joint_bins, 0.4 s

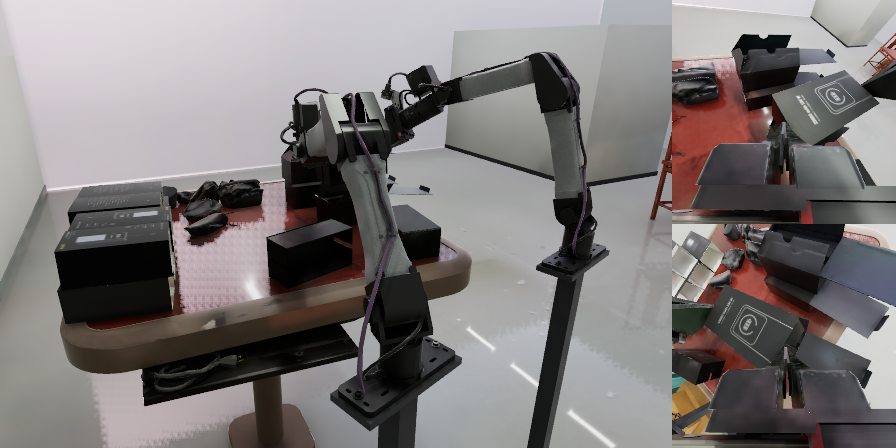R joints 7 106 89 -15 -14 8, 518 -200 200, 79 34 -51, 25 -94 -25, 0. L joints -23 129 102 17 23 -8, 567 -14 186, 67 -72 -16, -69 -69 20, 0. Camera -371 769 469, 70 -62 -36, -67 -74 -1

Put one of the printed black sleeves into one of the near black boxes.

128 128 128 128 128 128 0 128 128 128 128 128 128 0
